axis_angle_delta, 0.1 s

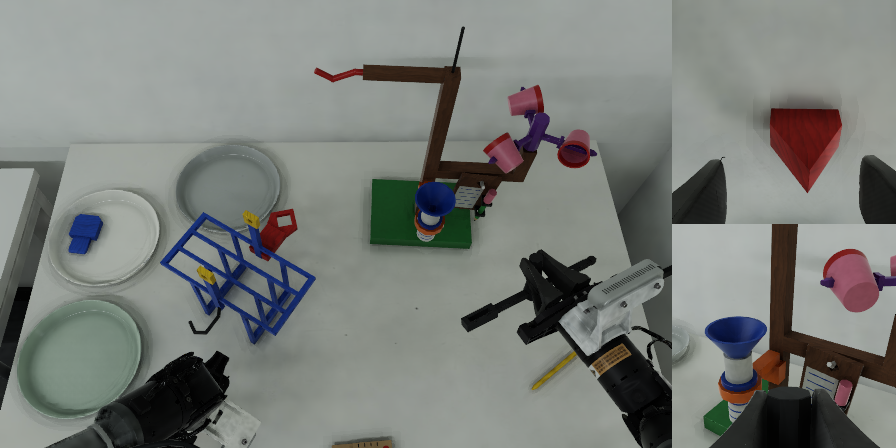R 318 -249 226, 89 44 -10, 44 -90 3, 16. L 181 202 65, 14 20 -97, -87 49 -3, 53. Camera -12 5 912, 50 0 -87, 0 -100 0

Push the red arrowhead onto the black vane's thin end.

right position: 0.0 0.0 0.0; rotation: 0.06 0.51 0.86 0.2; gripper: 0.1
left position: -0.4 0.6 -0.1; rotation: 0.80 0.46 -0.38 2.4; gripper: 5.4
